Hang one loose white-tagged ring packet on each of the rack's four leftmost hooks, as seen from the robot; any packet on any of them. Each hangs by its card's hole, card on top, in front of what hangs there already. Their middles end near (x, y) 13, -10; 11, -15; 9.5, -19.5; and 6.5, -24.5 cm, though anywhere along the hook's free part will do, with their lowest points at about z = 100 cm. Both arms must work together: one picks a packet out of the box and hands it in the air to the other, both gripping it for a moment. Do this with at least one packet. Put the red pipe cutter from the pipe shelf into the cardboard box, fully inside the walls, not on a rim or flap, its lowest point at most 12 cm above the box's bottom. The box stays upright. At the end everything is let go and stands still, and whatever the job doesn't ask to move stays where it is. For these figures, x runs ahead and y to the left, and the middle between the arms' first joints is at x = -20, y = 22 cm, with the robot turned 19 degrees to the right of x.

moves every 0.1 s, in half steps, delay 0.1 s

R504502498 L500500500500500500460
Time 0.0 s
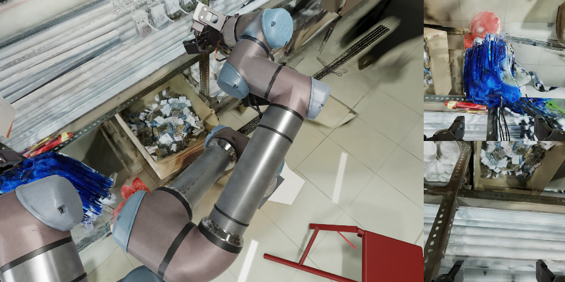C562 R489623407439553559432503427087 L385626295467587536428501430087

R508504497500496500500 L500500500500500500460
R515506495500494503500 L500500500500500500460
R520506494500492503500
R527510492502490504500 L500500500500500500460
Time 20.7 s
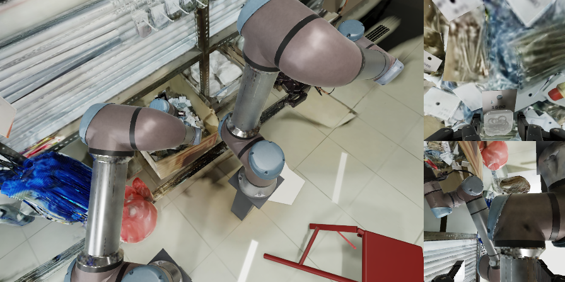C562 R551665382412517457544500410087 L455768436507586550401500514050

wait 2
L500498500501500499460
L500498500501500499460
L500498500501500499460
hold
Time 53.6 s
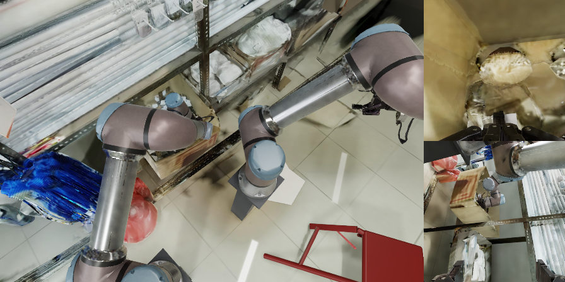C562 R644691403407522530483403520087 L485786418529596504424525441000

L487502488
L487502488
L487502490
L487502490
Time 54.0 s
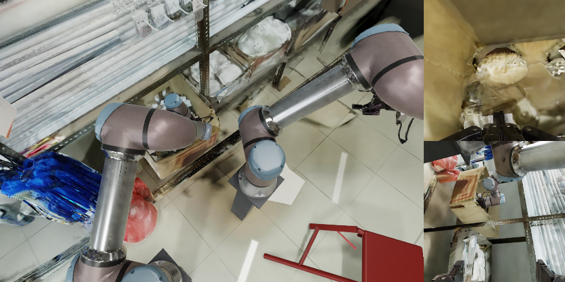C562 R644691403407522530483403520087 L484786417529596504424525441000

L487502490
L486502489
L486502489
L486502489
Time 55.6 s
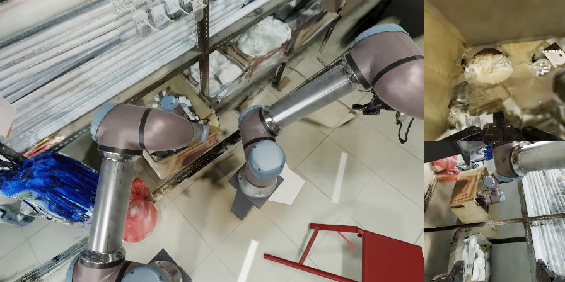C562 R644691403407522530483403520087 L480786414529596504424525441000

L488502489
L490502490
L491500492
L491500492
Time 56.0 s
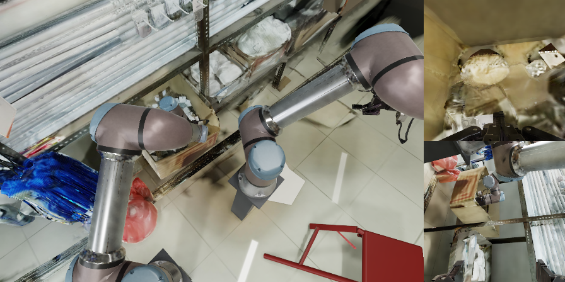C562 R644691403407522530483403520087 L479787413529596503424525441000

L491500492
L491500492
L491500492
L491500492
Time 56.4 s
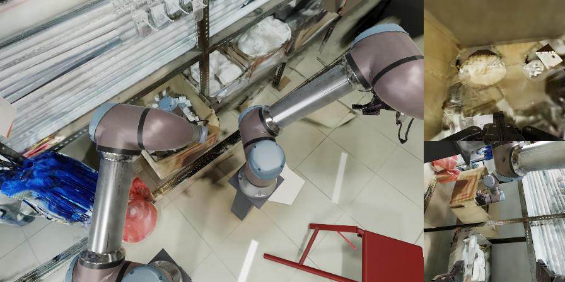C562 R644691403407522530483403520087 L478787412529596503424525441000

L491500492
L491502492
L493502493
L491502492
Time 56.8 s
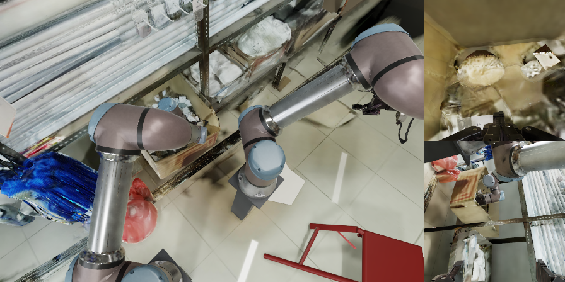C562 R644691403407522530483403520087 L478787412529596504424525441000

L491502492
L490502490
L491502492
L491502492
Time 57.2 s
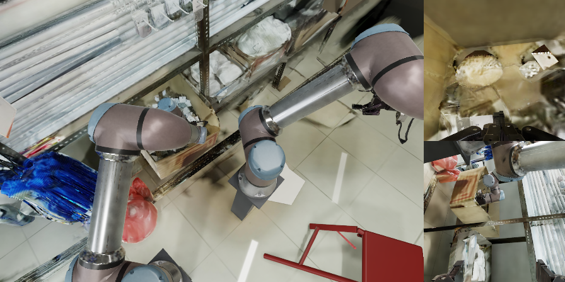C562 R644691403407522530483403520087 L477787411529596504424525441000

L493502493
L494502494
L494502494
L500500500
hold
L500498500
L501496501
hold
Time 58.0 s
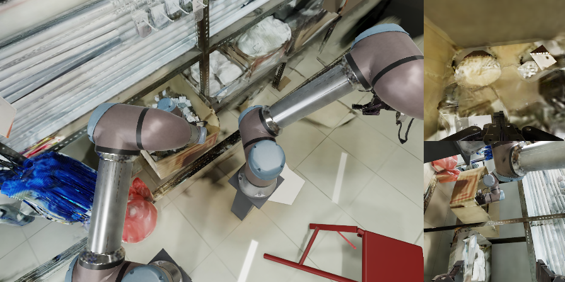C562 R644691403407522530483403520087 L477787411529596503424525440000

hold
hold
hold
hold
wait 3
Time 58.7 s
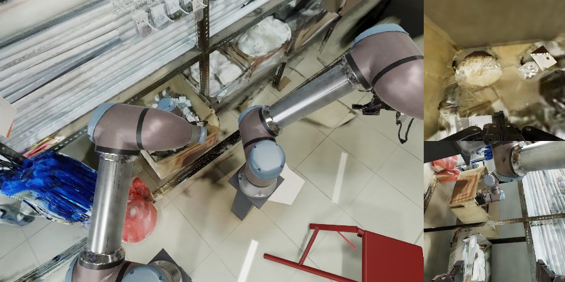C562 R644691403407522530483403520087 L477786411528596503424525440000

hold
hold
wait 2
L500492500501500499525
L500484500501500499525
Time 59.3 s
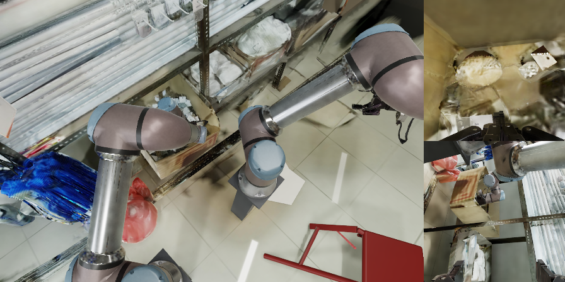C562 R644691403407522530483403520087 L477786411528596503424525440000

L509478508501498499525
L516474515500496497525
L526480525499494499515
L536484535497492497500
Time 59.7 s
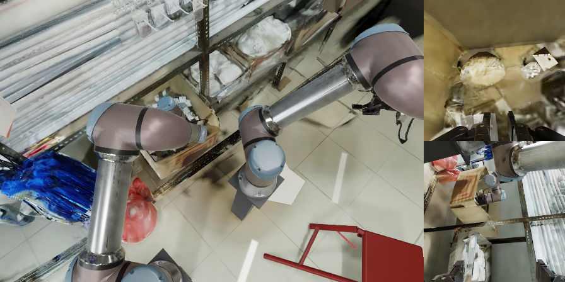C562 R644691403407522530483403520087 L478784412529596504424525440025

L542492540498490496500
L545498540498488496500
L535510530497490497500
L525516521499494499500
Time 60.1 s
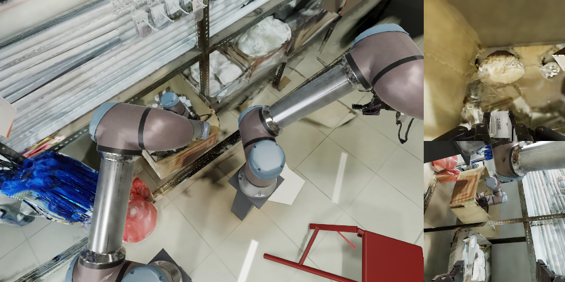C562 R644691403407522530483403520087 L482782417530595505427526437025

L516516512
L509514505
L504510501
L501506499
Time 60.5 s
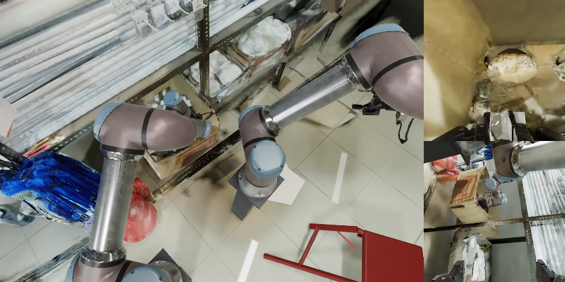C562 R644691403407522530483403520087 L485783419530595505428526435025

L501506499
L500504497
L501504499
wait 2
L500504497
L500508497
L500510497
L500512497
L501512499
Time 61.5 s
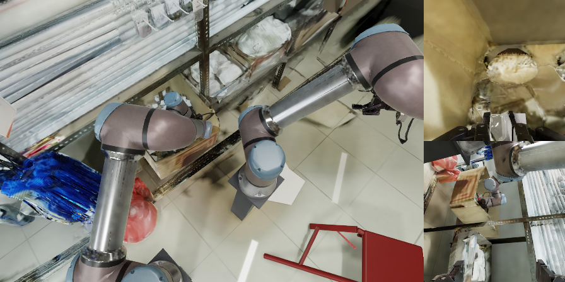C562 R644691403407522530483403520087 L485784419530595505428526435025

L501510499
L503510500
L503508500
L501508499
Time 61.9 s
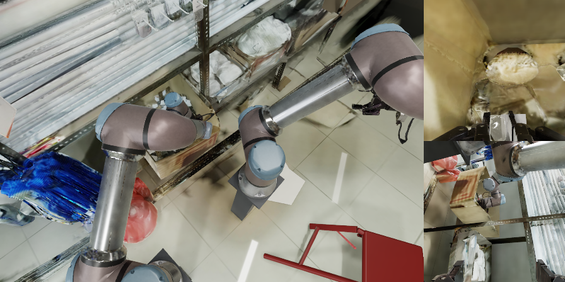C562 R644691403407522530483403520087 L485785419530595505428526435025

L501506499
L498506496
L496504493
L494504492
L493504490
L490504487
L488504486
L487504488
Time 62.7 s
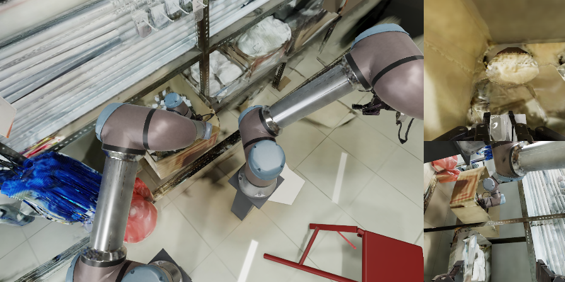C562 R644691403407522530483403520087 L485785419530595505428527435024

L487504488
L487504488
L487504488
L487504488
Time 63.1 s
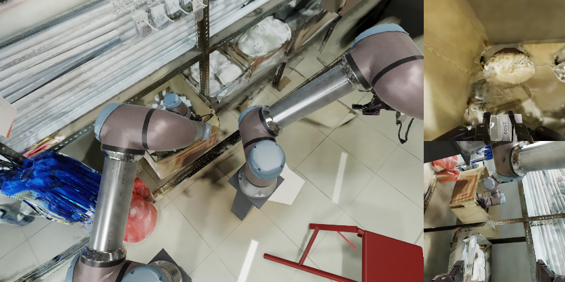C562 R644691403407522530483403520087 L484785418530595505428527435024

L486504486
L486504486
L486504486
L487504488
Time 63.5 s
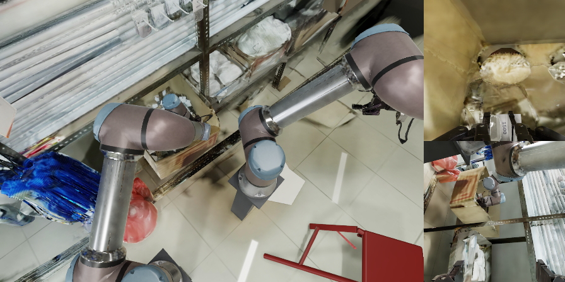C562 R644691403407522530483403520087 L483785417530595505428527435024

L487502488
L487502488
L487502488
L488502489
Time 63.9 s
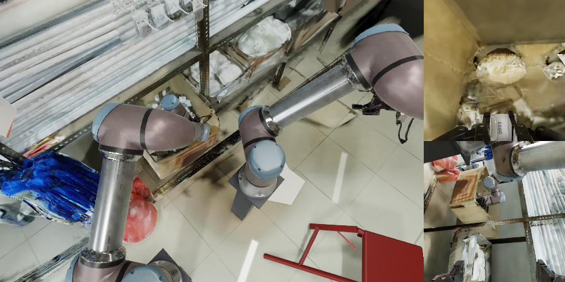C562 R644691403407522530483403520087 L482785416530595505428526435024

L488502489
L490504490
L490504490
L490502493
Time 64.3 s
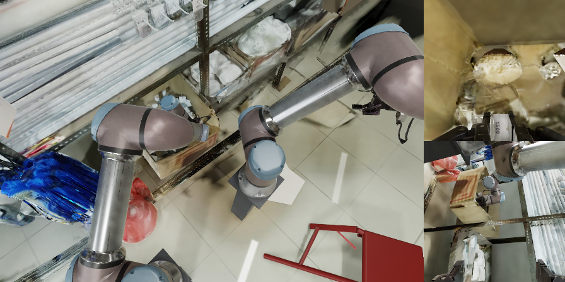C562 R644691403407522530483403520087 L481785415530595505428526435024

L490502493
L490502493
L490502490
L491502492
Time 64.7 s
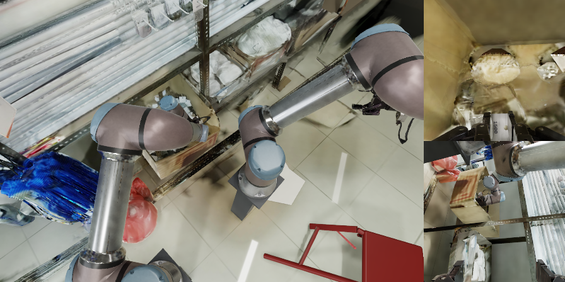C562 R644691403407522530483403520087 L480785415530595505428526435024

L491502492
L491502492
L491502492
L490500493
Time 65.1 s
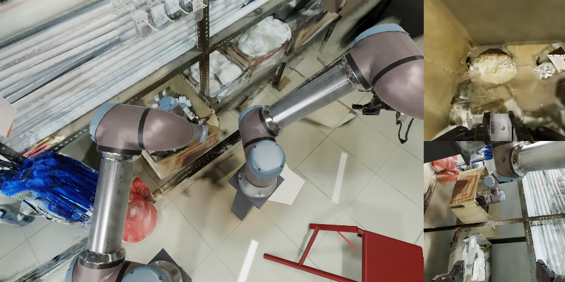C562 R644691403407522530483403520087 L480786414530595505428526435024

L490500493
L490502493
L491502495
L494502494
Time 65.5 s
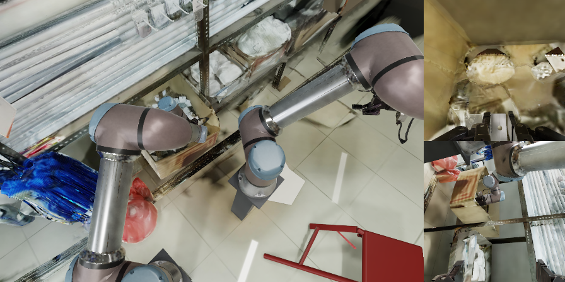C562 R644691403407522530483403520087 L479786413530595505428526435024

L496502496
L496502496
L500500500
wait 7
L500490500
L500478500
L512474511
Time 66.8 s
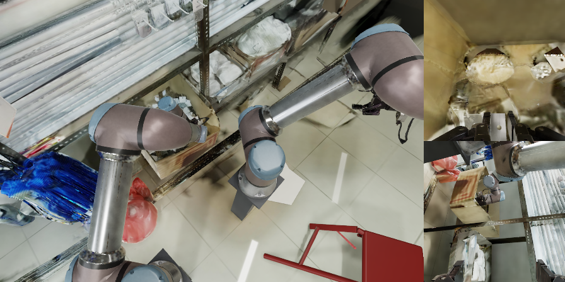C562 R644691403407522530483403520087 L479786413530595505428526435024

L525472523
L536480535500498503500
L545488543
L539498537
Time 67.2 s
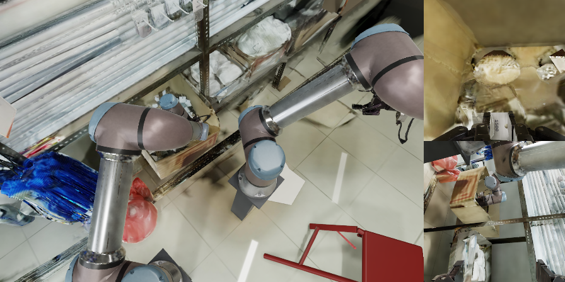C562 R644691403407522530483403520087 L481783416530595505428526435024

L530512526
L519514515
L512510508
L504508504
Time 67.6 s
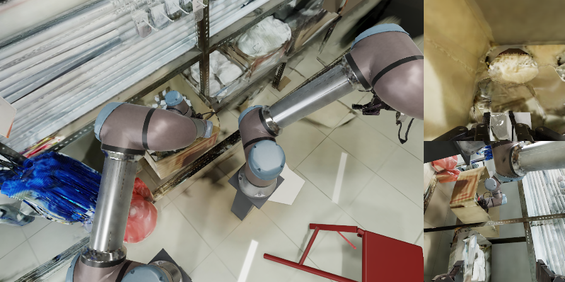C562 R644691403407522530483403520087 L485783419529596505429525435024

L501504501
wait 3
L501504499
L501508499
L501510499
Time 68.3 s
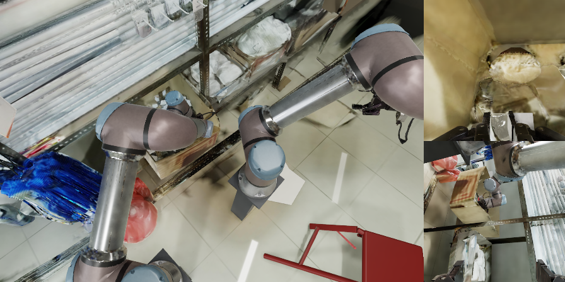C562 R644691403407522530483403520087 L485784420529596505429525435025

L503512500
L503510500
L503508500
L503508500
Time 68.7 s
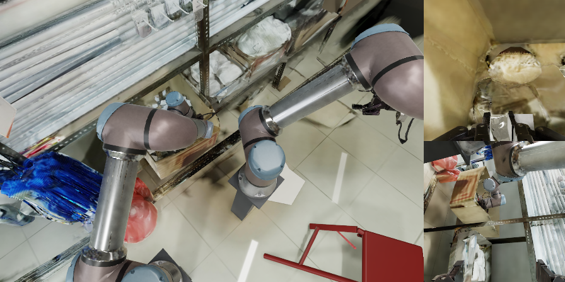C562 R644691403407522530483403520087 L486785420529596505429525435025

L503506500
L501506499
L501504499
L498504496
L497502494
L494502492
L493502490
L491502489
L488502489
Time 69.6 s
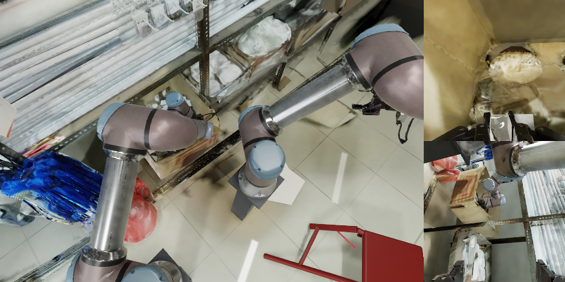C562 R644691403407522530483403520087 L486785420529596505429525435024

L487502488
L487502488
L487502488
L487502488
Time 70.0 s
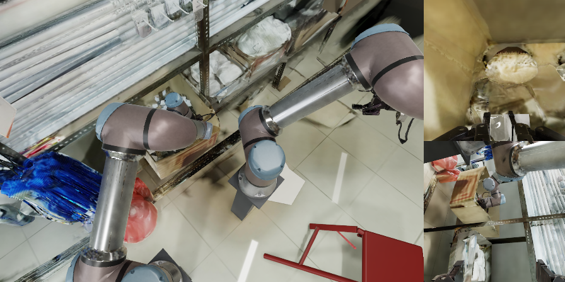C562 R644691403407522530483403520087 L485785419529596505429525435024

L487502488
L488500489
L488500489
L488500489
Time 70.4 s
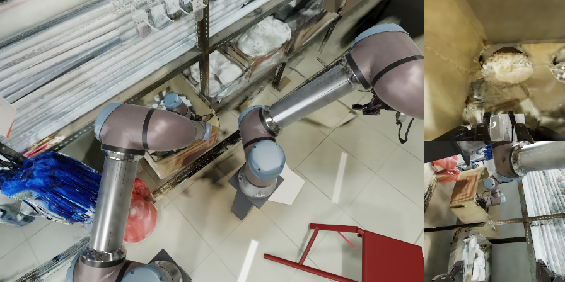C562 R644691403407522530483403520087 L484785418529596505429525435024

L487500490
L487500490
L487500490
L487502490
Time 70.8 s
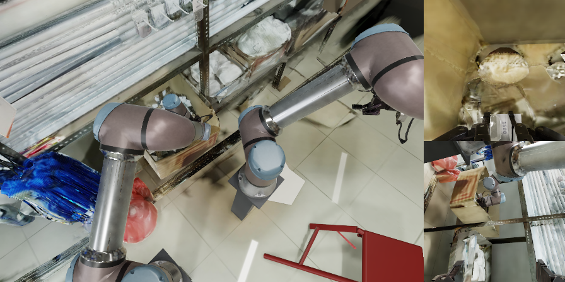C562 R644691403407522530483403520087 L482785417529596505429525435024

L490502490
L490500490
L490500490
L490500490
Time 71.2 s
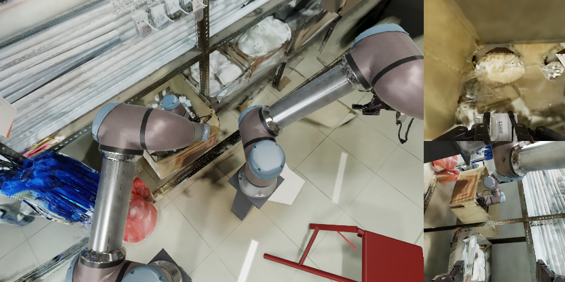C562 R644691403407522530483403520087 L481785416529596505429525435024

L491500492
L491500492
L490500493
L490500493
